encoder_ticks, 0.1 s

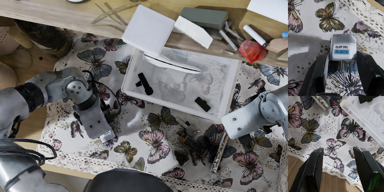R joints -131 -79 128 -5 21 -12 66, 265 -205 131, -1 0 -100, 81 58 -1, 37. L joints -82 69 -103 5 -27 -34 -65, 162 117 27, -49 -42 -76, -65 76 0, 36. Camera 148 12 832, 15 3 -99, 22 -98 0
552,1150,3509,1994,2288,1913,2799,37,1112,2838,878,2107,1739,1660,1303,36

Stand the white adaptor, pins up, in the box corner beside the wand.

552,1150,3509,1994,2288,1913,2799,38,1112,2838,877,2109,1736,1658,1303,0
